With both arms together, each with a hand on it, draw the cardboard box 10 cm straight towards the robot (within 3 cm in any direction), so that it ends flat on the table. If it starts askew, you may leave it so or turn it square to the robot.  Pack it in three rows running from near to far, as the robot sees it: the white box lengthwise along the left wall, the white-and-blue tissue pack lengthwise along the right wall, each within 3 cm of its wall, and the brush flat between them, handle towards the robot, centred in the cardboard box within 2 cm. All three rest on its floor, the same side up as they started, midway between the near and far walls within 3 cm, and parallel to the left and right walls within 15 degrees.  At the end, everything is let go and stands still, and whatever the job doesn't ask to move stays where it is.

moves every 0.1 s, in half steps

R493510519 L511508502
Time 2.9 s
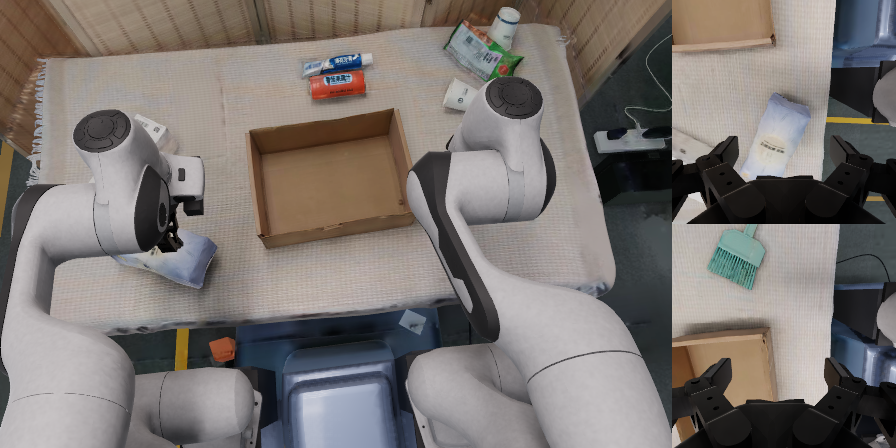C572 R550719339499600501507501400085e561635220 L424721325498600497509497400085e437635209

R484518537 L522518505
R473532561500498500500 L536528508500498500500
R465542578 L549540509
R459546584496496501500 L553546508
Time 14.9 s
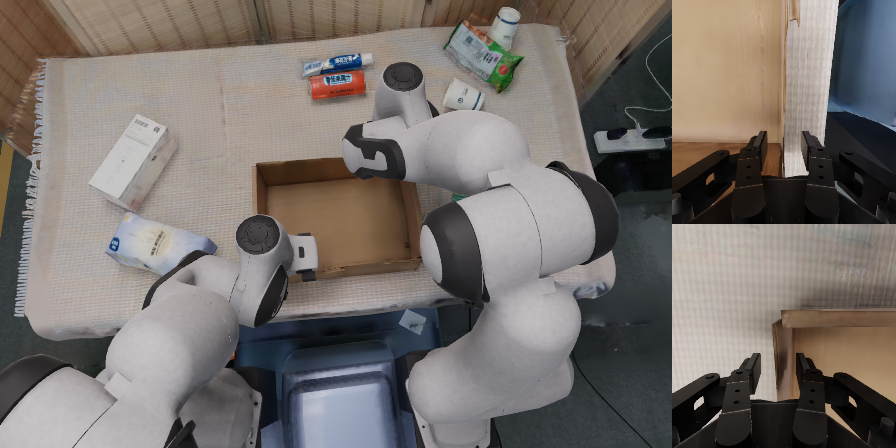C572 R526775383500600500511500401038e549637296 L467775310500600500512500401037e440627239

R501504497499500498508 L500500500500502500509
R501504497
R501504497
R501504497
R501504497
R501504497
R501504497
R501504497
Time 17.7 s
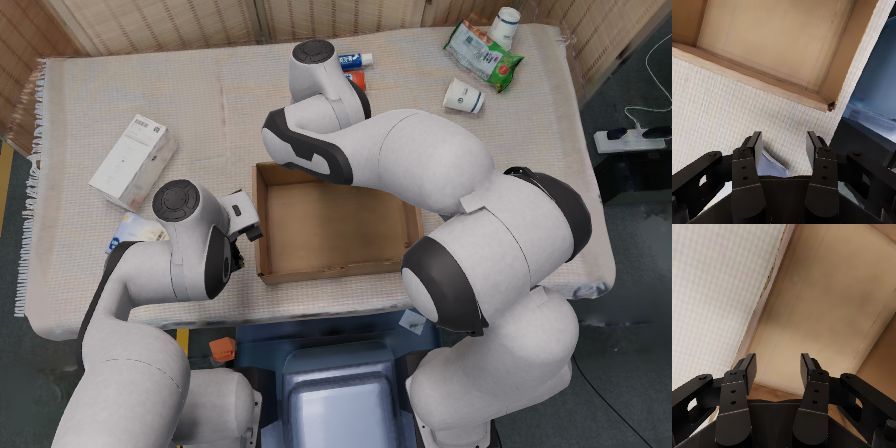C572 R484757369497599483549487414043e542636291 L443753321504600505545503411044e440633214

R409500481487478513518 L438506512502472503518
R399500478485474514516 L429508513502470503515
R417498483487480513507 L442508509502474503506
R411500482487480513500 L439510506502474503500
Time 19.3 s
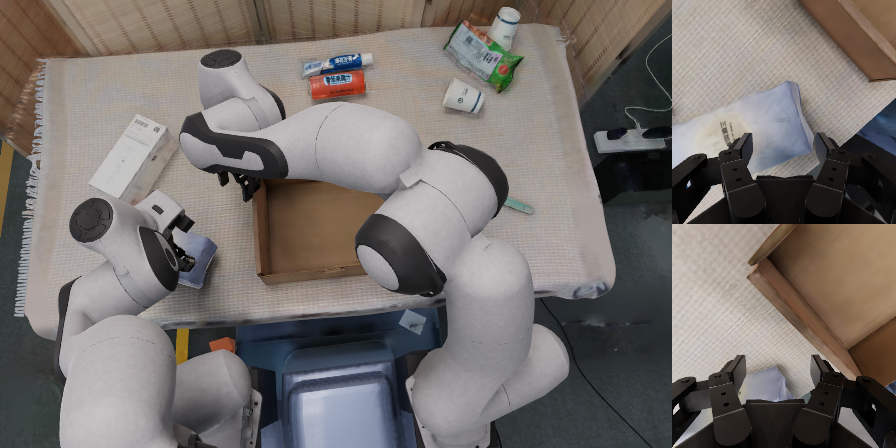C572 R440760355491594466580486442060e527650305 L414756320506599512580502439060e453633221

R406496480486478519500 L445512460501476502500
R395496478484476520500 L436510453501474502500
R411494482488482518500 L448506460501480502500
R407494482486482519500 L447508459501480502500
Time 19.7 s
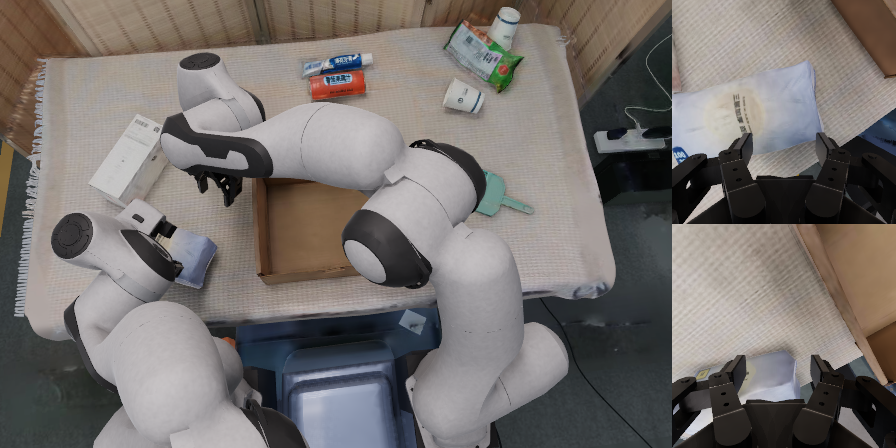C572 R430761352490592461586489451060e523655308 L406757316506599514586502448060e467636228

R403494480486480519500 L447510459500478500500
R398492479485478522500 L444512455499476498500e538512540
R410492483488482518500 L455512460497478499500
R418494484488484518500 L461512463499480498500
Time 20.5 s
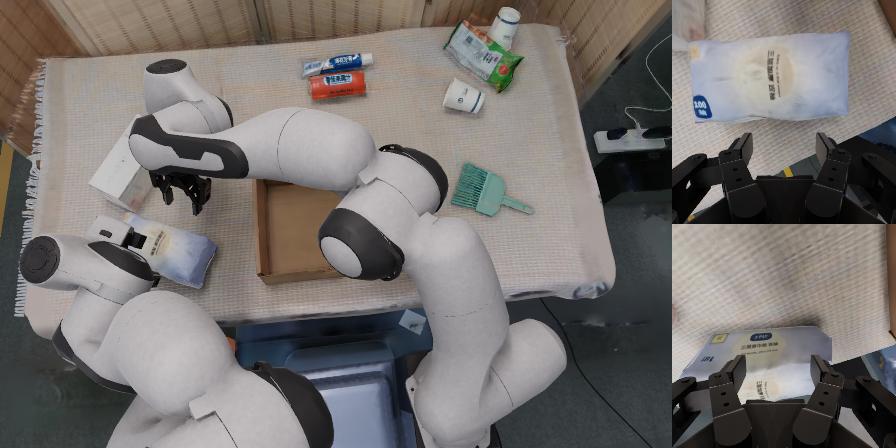C572 R412762347487588454593495464060e514667312 L395758310505599517593502463060e472637236

R452488493492490513500 L481512479498490497500
R458486494493490512500 L482512480498490497500
R461486495492492510500 L484510482499490498500
R461486495492492510500 L482510483499492498500
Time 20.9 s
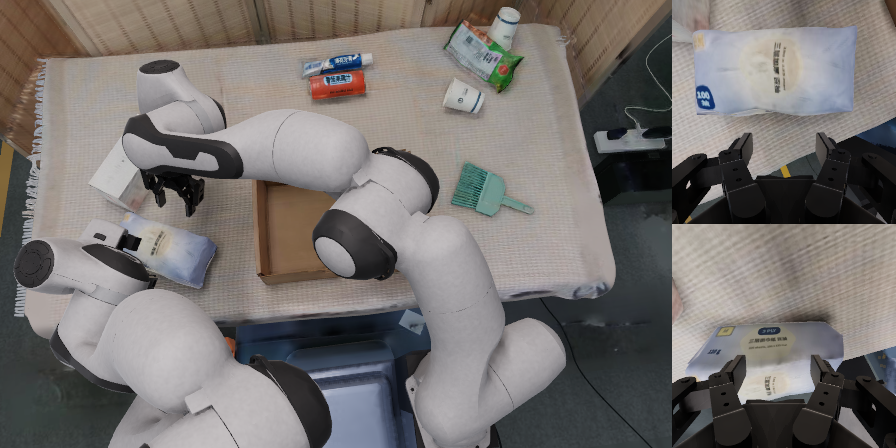C572 R408763346487587452594496467060e512670313 L393758308505598517594501466060e472637238

R461486495492492510500 L482510483499492498500
R466486496495494510500 L485510484499492498500e503500527
R475486498494494509500 L487510487499494498500e504500524
R480486499495496508500 L491510489
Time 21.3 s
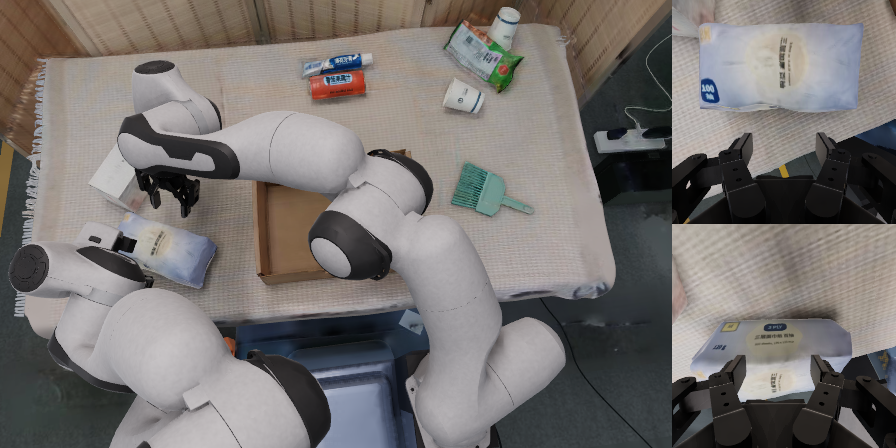C572 R406763345486586451595497468060e511673313 L392759308505598517595501468060e471637239

R483484499495496508500 L495510492
R483484499495496508500 L497510492
R484484498495496508500 L497508492
R484486498496498505500 L498508494
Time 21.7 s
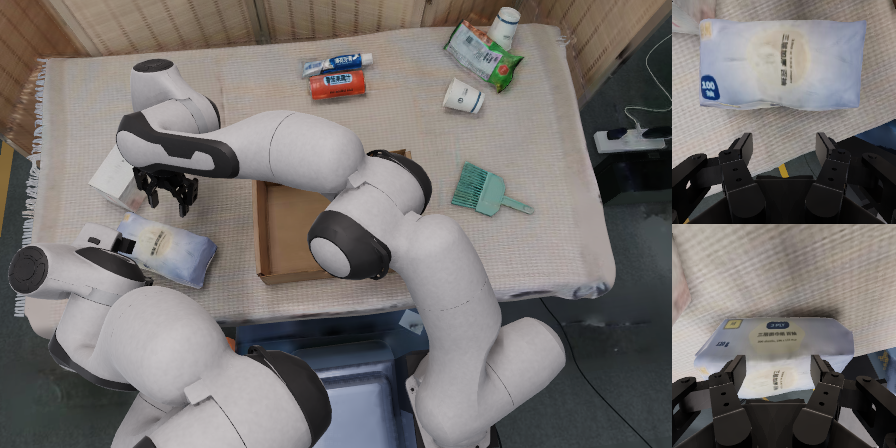C572 R405762346486586451595498469060e510673313 L391759307505598517595501469060e472637240

R489490498 L499506496
R493494497
R496498498
hold
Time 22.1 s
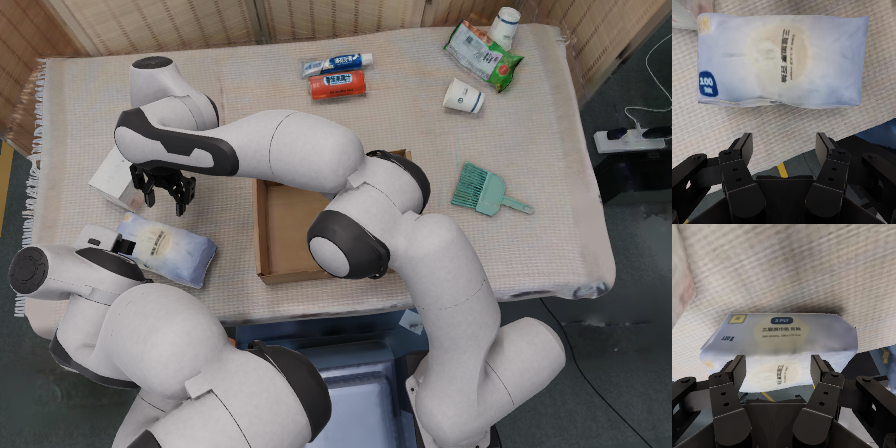C572 R404761346485585450595499470060e510674314 L391760306505599516595500470060e472636241

hold
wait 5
R503518501 L499516503
R502536499 L501534504
R501562497 L500560507
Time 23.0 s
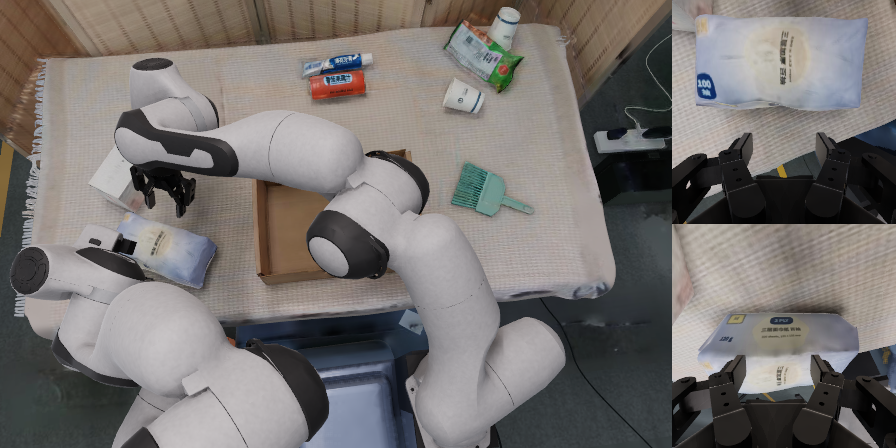C572 R404763345485585449595499470060e510675314 L391761307506598517595500470060e469635242

R499586496 L498584508498502501500
R496586498 L499586506
R497578499504502502500 L502580503
R495550492506502501500 L505556516
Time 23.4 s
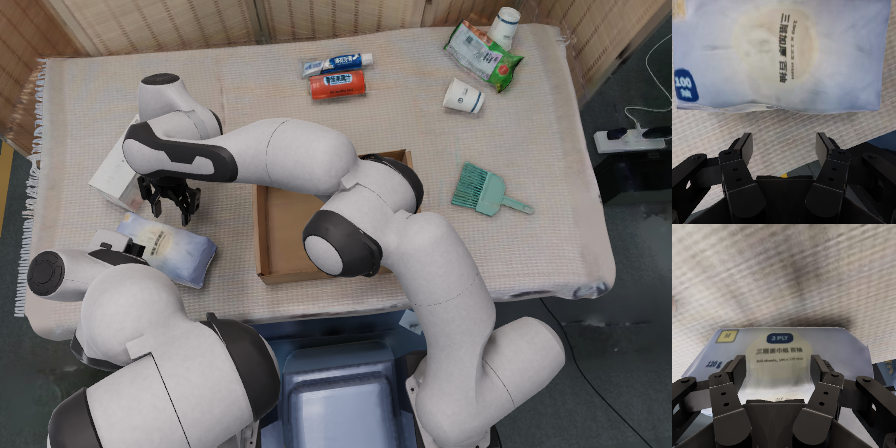C572 R403773343485584447595498469060e508680315 L392771307506599516595500469060e457630249

R491528482507502503500 L507532529
R490510473504500502500 L505514540
R487500465 L504502543504500502500
R488496460501500502500 L502496544
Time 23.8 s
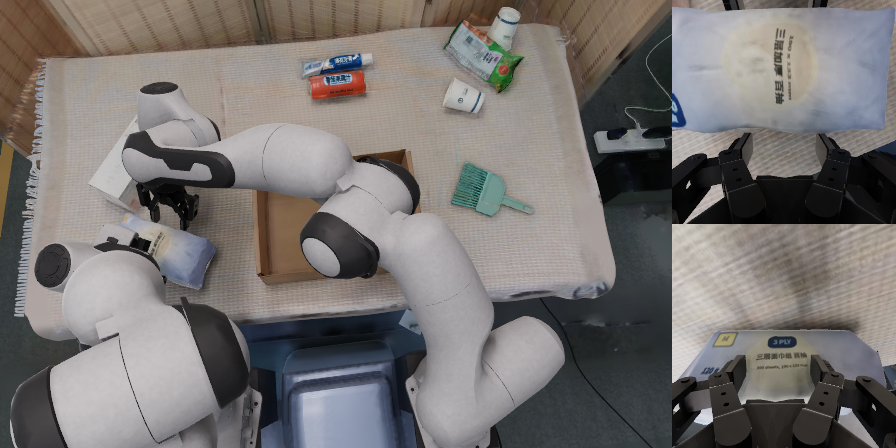C572 R402776341485584447595498470060e507681315 L393774311507598516594499467060e450629253

R488494456498500501500 L505492544506498501500
R487492447 L507490551506498501500
R484492439494500502500 L507488558507498500500
R484466439 L508462557507498500500
R484440439 L509436554507498500500e577518471
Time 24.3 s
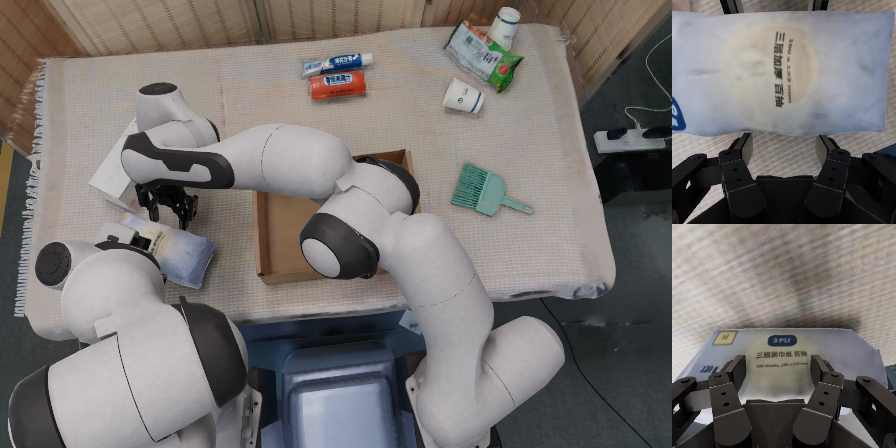C572 R401775341485584448595499470060e507680314 L393773312507598517594499467060e451629252

R484396439 L510390551507498500500e634540438
R486358435493500500500 L512350547507498500500
R489330433493500500500 L517320541
R491364427490500499500 L517352537503498505500
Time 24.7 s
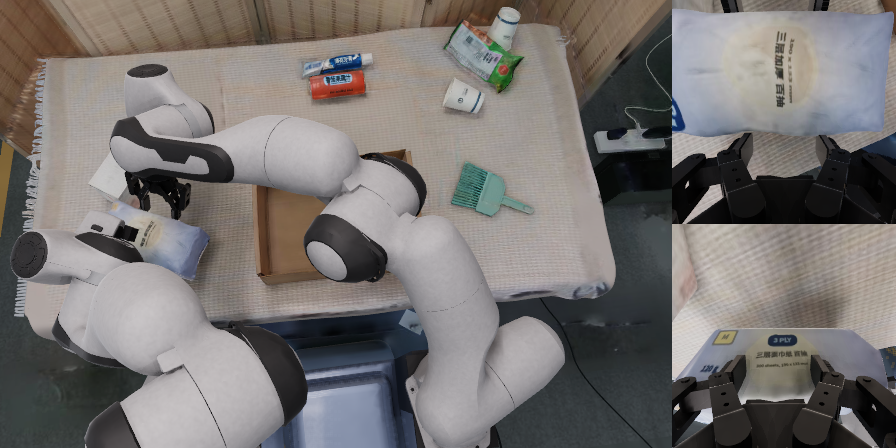C572 R401759343484585451595501470060e509673312 L392759314509598518594498466060e467634245

R491362424487500499500 L520348530503498505500
R523380430489508498500 L549364538507506503500
R556384439491516497500 L574368547509514499500
R579416449492522495500 L596400559511520498500
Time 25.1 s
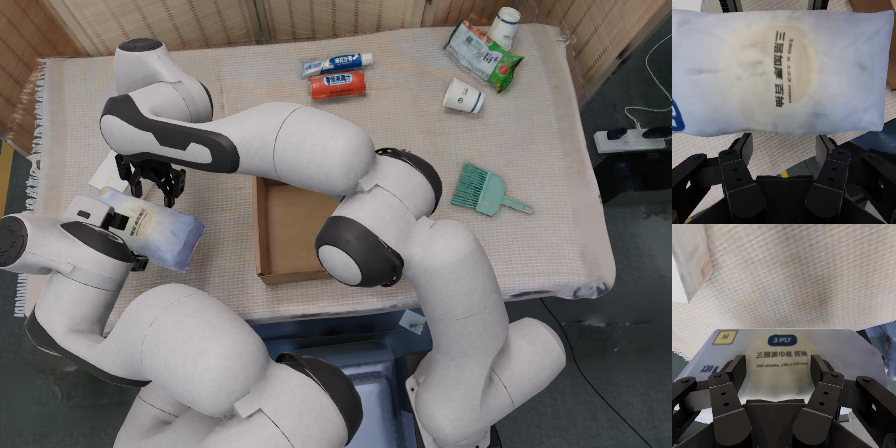C572 R404742344481586452594502466060e514664309 L395742316508598519593499463060e482643237

R597448451494526494500 L613432563511524495500
R599480450496528493500 L618460559511524495500
R574498442497524495500 L598478551510518493500
R571506444499524496500 L598484551512518492500
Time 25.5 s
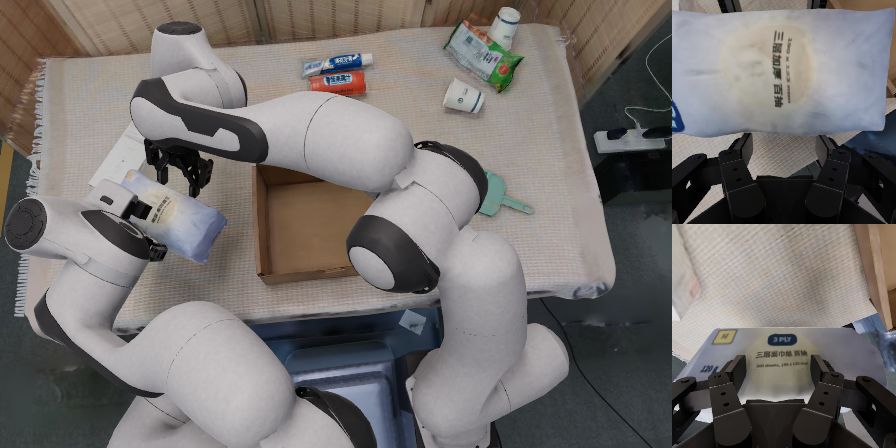C572 R419737348478586454590500456060e525652305 L406737320511597520588500452060e485647229

R572510446501524494500 L601488551513520491500
R580512450502526496500 L610488555513522491500
R564510448502522496500 L599486552514520493500
R567510449502524496500 L603484552514520493500
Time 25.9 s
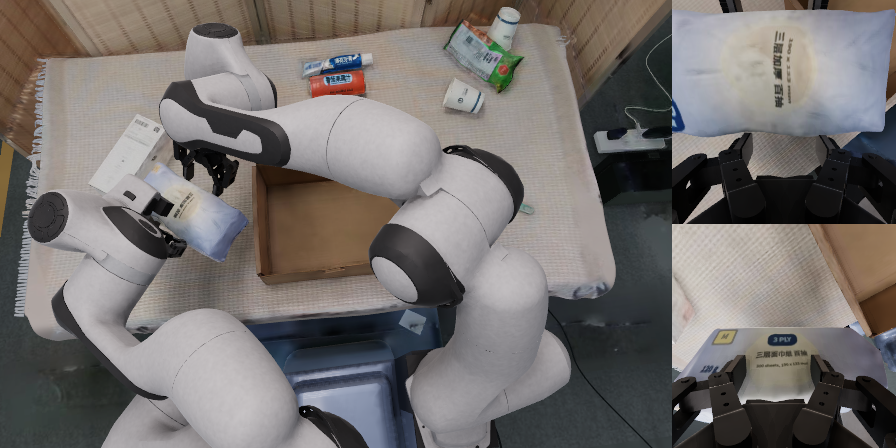C572 R431737350475588459585499447060e532644300 L416738324515597521583499444060e483648224

R568512451502524496500 L606484552516522492500
R576514452502526496500 L614484554515526490500
R558514450503522498500 L602482550513522491500
R561514451503524498500 L607482550515522490500e483502463
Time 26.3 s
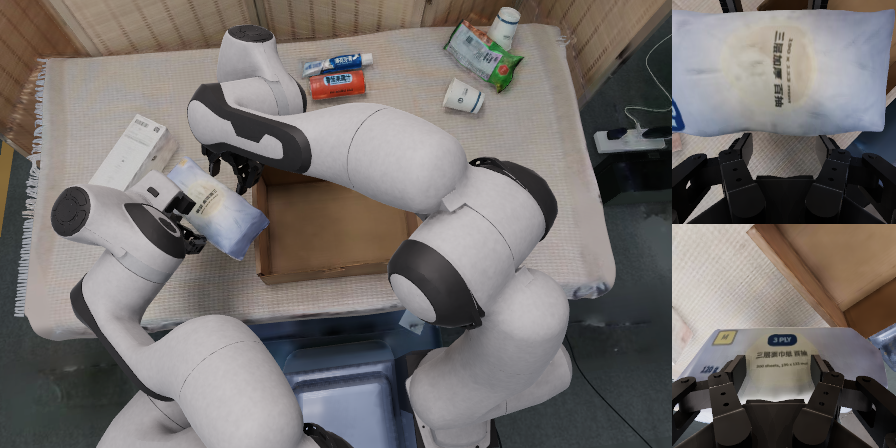C572 R443737351473589463579498439060e537638293 L426739327519596521577498436060e482648220

R565514453503524498500 L612482551515524490500e481498467
R574516456505528497500 L622482554517526489500
R558516453503524498500 L608480549514522488500
R560516453503524498500 L613478548514524488500
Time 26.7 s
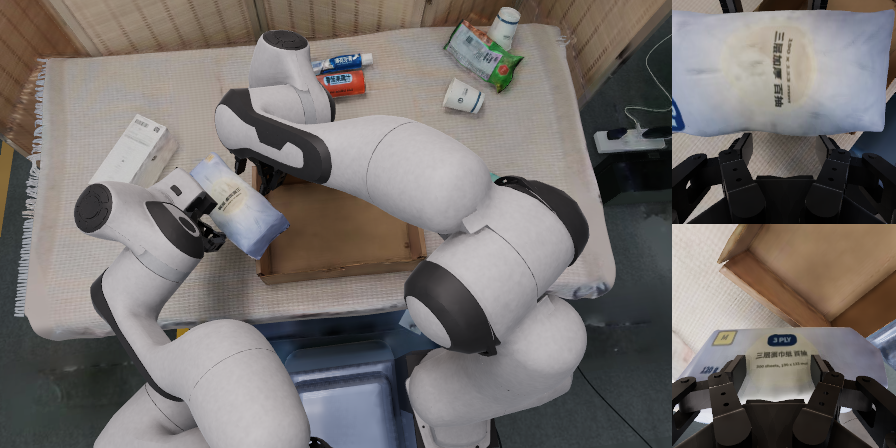C572 R455738352472590468572498431060e542633285 L436741329524595522570499429060e481648218

R562516457503526498500 L618478549513524487500
R574518459505528497500 L629478552513528487500
R557518460503524498500 L616476549511522488500
R560518461505524497500 L622476547510524486500
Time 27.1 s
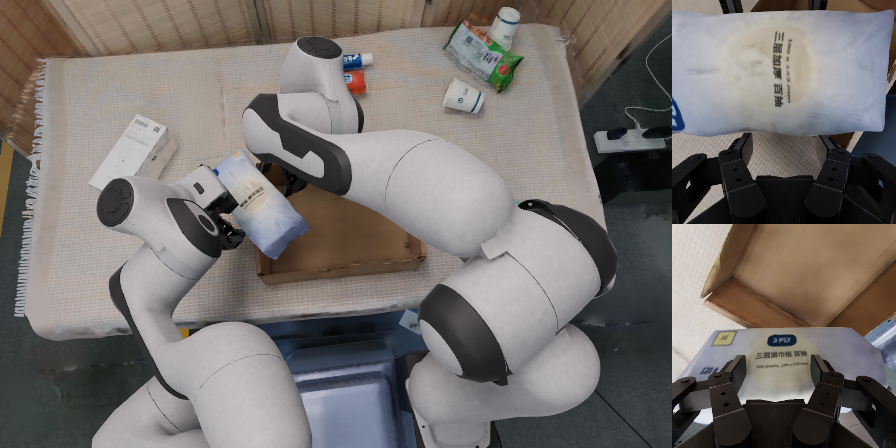C572 R467738352471592473564498423060e545630277 L446741332528594521562500422060e479648216

R563518461505526497500 L626476547511524483500
R571520463505528497500 L636478547511528483500
R554520462503524498500 L622476544509524485500
R558520464504526495500 L627476544509524485500
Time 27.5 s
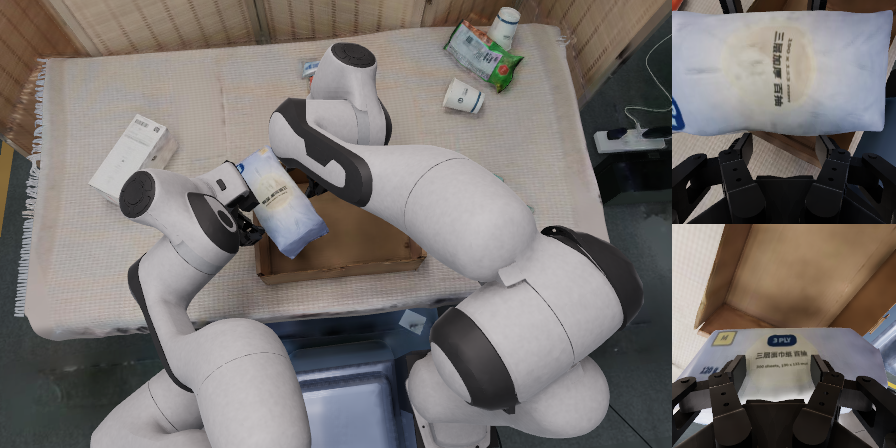C572 R479738352470593478556498417060e548628270 L456742334532593520554500416060e477645216

R561522465504526495500 L631476543510526482500
R571522466504530495500 L641478544508528480500
R554522465504526495500 L629476540508524483500
R557522467504526495500 L633474539507526481500
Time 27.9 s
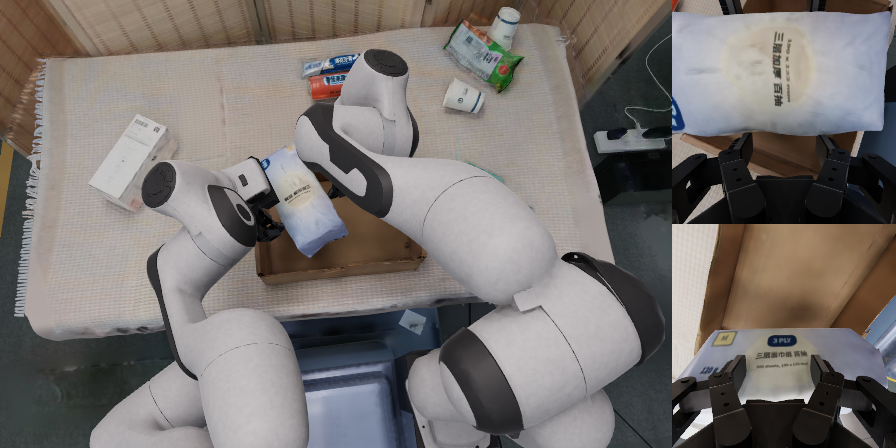C572 R491738352470594482547498412060e550627263 L466743337537591518544499410060e474643219

R561522469504528495500 L638474539507526481500
R571524470503530493500 L648476540507528478500
R554524469503526493500 L633474535507524481500
R558524472503528493500 L639476533506526480500
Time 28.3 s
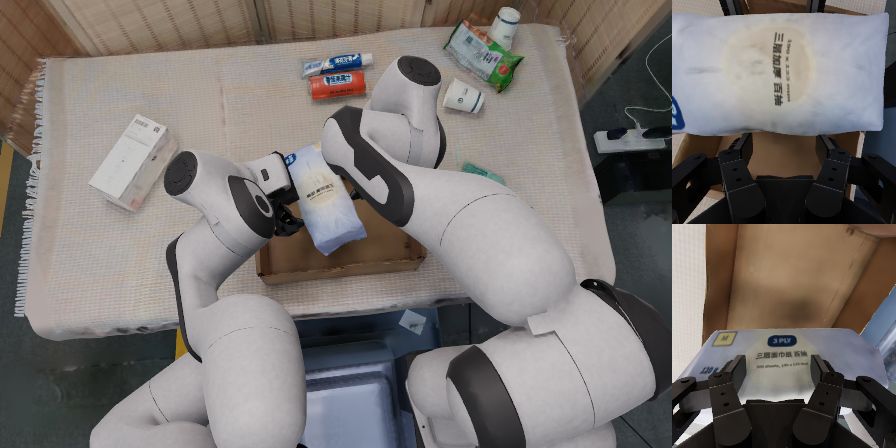C572 R503739352470594487537499407060e552627257 L477744340542590515534500406060e471639224

R561524472503528491500 L643476533506526480500
R569526474503530491500 L651476533505528478500
R556524476503526491500 L641474529503524479500
R548524475502524492500 L635472527503524479500
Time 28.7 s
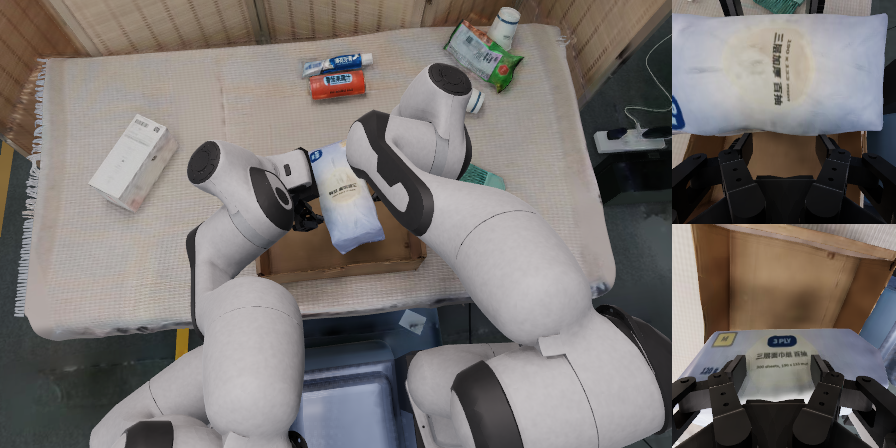C572 R515739352471595491527499404060e553627252 L488745342546588512524500403060e468636229

R538524478502522492500 L625472526501522480500
R529526479502520492500 L618472523501520480500e456472557
R523526480503518493500 L612472522500518481500
R516526480503516493500 L605472518501516483500
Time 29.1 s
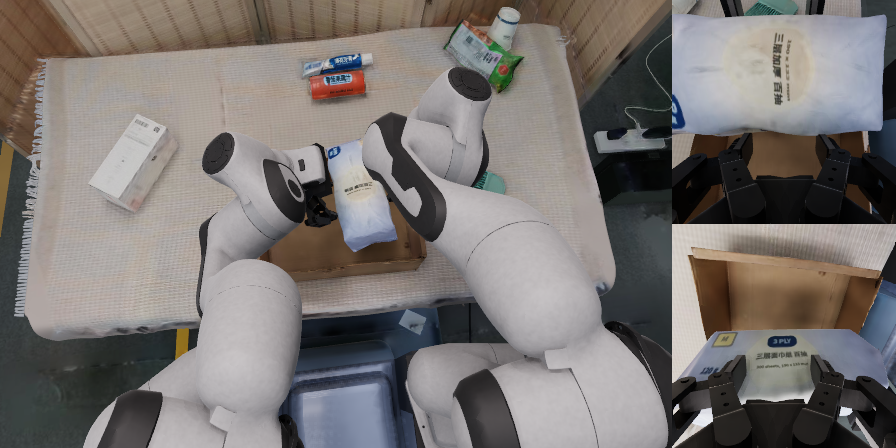C572 R523739352473596493520499402060e553627249 L495745344549587509518500402060e465634235

R507526478501514494500 L598470515499514484500
R503526479501514494500 L594470512500512486500
R500526478499512496500 L590470510498512487500
R499528479499512496500 L590470510498512487500
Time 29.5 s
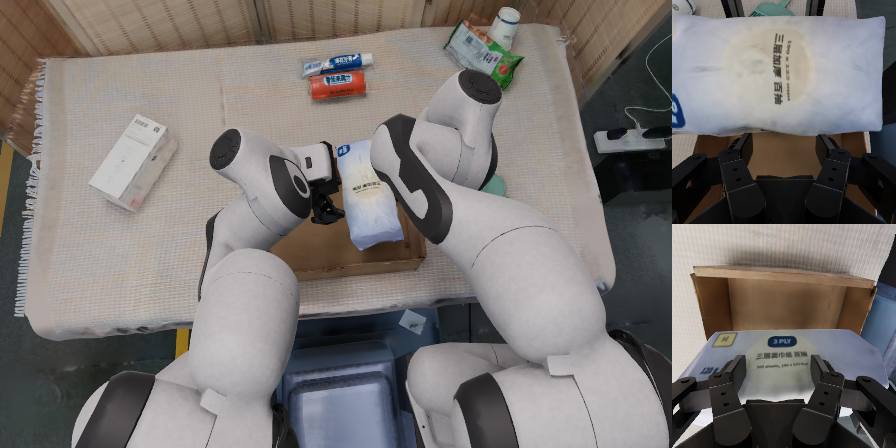C572 R527739352474596495517499401060e553627247 L499745345551586508514500401060e463633238

R499528479499512496500 L589470509498512487500
R493528478499512496500 L585470509498512487500
R487526477499510496500 L578470506500510488500
R483526478499508496500 L574470504498508489500
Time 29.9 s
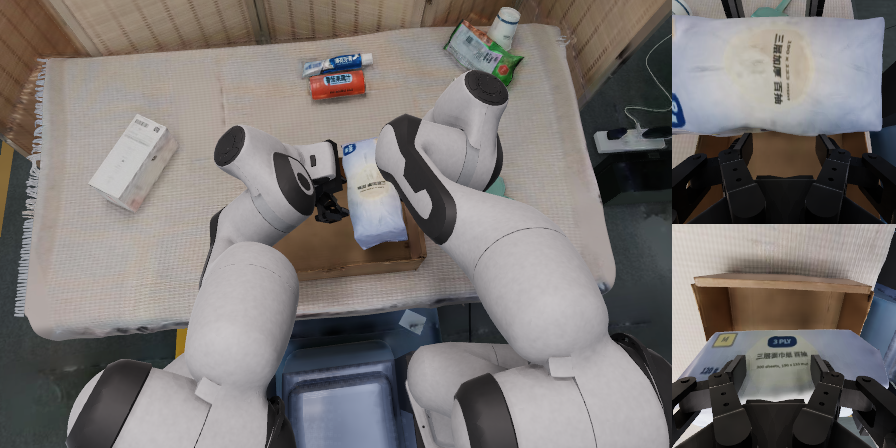C572 R529739352474597496515499401060e553627247 L501745346552585507512500401060e462632240

R479526478499508496500 L572470503498508489500
R479526478499506496500 L570470502498506489500
R477526477501506497500 L569470503498506489500
R476526478501506497500 L569470503498506489500
R476526478499506498500 L569470503499506491500
R476526478499506498500 L569470503499506491500
R474550474498506504500 L567490499498506497500
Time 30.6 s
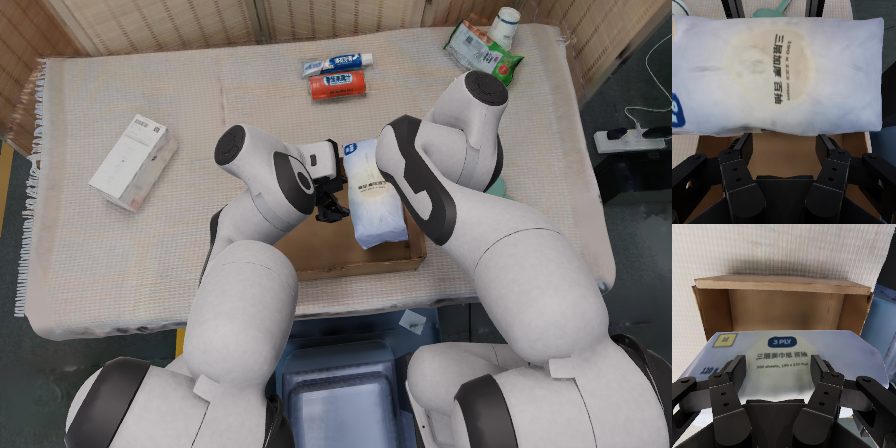C572 R529739352475597496515500401060e553627247 L501745346552585507512500401060e461632241

R471574471498508508500 L564510499497508499500
R468600469495508515500 L560532497497508507500
R462618468494506520500 L556548494494506509500
R461598470494504516500 L557534496493504504500
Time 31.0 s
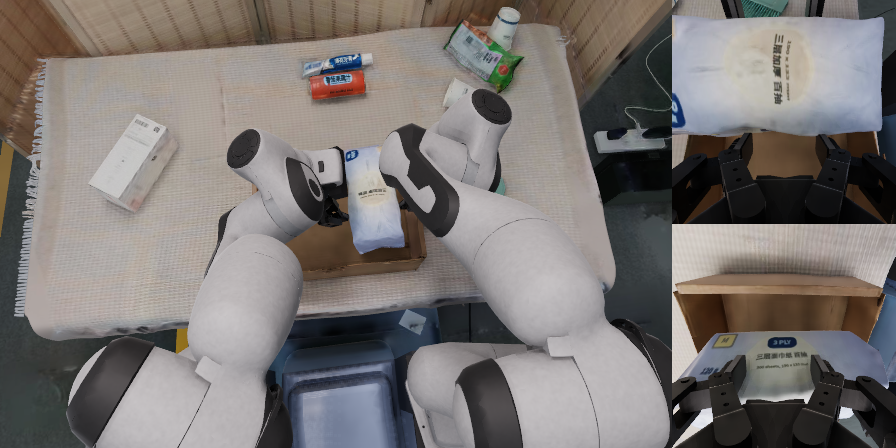C572 R529749351469595496512500401060e554627251 L501753345546589505509501400060e460631246

R461600473494502516500 L560536497495502503500
R459602474495502515500 L558534498494502502500
R460582476495502510500 L561524498e436490580
R463560476495500508500 L565506498495500492500
